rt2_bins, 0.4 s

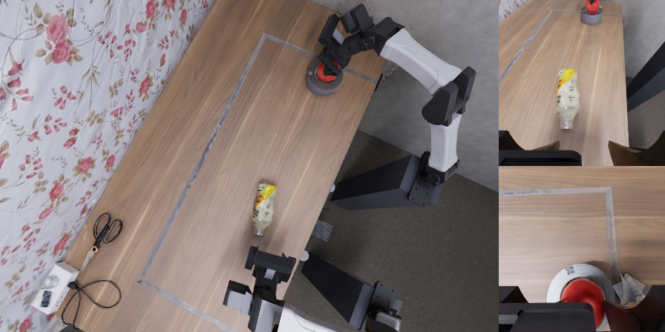R 483 -456 96, 51 1 -86, -1 -100 -2, 64. L 418 215 135, 13 -75 -64, -98 -18 2, 74. Camera 519 143 987, 8 -16 -98, -91 -43 0

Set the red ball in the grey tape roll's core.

0 128 130 120 127 128 129 49 128 128 128 128 128 128 0
